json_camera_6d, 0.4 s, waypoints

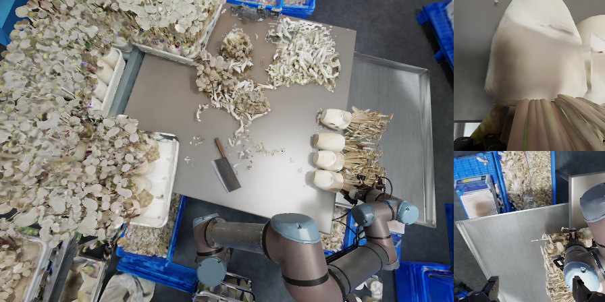R 692 348 539, 20 -29 94, -92 -37 9, 87. L 596 163 963, -12 -19 97, 18 -97 -17, 68. Camera 1026, -1 -18 -98
{"right": {"position": [0.692, 0.348, 0.539], "rotation": [-0.326, 0.881, 0.342, -0.923, -0.375, 0.087], "gripper": 0.087}, "left": {"position": [0.596, 0.163, 0.963], "rotation": [-0.977, -0.154, -0.150, 0.178, -0.970, -0.167], "gripper": 0.068}}

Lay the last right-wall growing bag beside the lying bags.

{"right": {"position": [0.692, 0.348, 0.539], "rotation": [-0.326, 0.881, 0.342, -0.923, -0.375, 0.087], "gripper": 0.087}, "left": {"position": [0.599, 0.169, 0.947], "rotation": [-0.976, -0.154, -0.155, 0.180, -0.970, -0.166], "gripper": 0.088}}
